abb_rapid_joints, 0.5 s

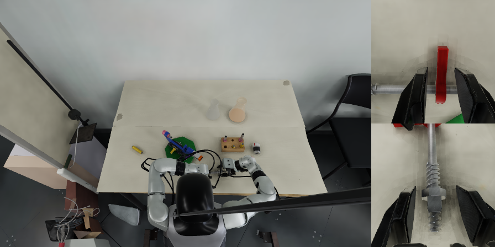R joints -44 -66 57 26 39 -19 70, 249 -145 14, -4 78 -63, 100 5 1, 41. L joints -95 21 -94 -8 7 9 -68, 211 -41 18, 9 3 -100, -7 100 3, 27. Camera -96 17 1053, 53 1 -85, -3 -100 -3
T_ROB_R: MoveAbsJ [-43.6,-66.2,56.7,25.5,39.2,-19.3,70.4], vmax, fine, tool0;
T_ROB_R: g_MoveTo 40.8;
T_ROB_L: MoveAbsJ [-95.1,20.8,-94.1,-7.8,7.0,8.7,-67.8], vmax, fine, tool0;
T_ROB_L: g_MoveTo 26.9;

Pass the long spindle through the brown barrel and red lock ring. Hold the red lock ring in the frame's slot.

T_ROB_R: MoveAbsJ [-43.2,-65.9,57.2,25.0,38.5,-18.9,69.6], vmax, fine, tool0;
T_ROB_R: g_MoveTo 0.0;
T_ROB_L: MoveAbsJ [-94.5,20.6,-94.2,-7.0,6.8,8.0,-67.6], vmax, fine, tool0;
T_ROB_L: g_MoveTo 0.0;
